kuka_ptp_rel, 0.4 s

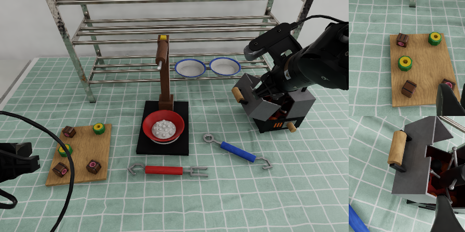R joints 27 87 -70 -35 48 18, 386 -207 223, 67 -15 -73, 27 -87 42, 30. L joints 0 37 -32 -1 35 -2, 228 292 215, 79 0 -61, 0 -100 0, 14. Camera 0 29 528, 69 -2 -72, -3 -100 -1

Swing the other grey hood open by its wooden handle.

R: PTP_REL {A1 -17.07, A2 0.46, A3 0.63, A4 28.64, A5 -6.80, A6 -26.85}
R: GRIP(30.8)
L: GRIP(14.0)
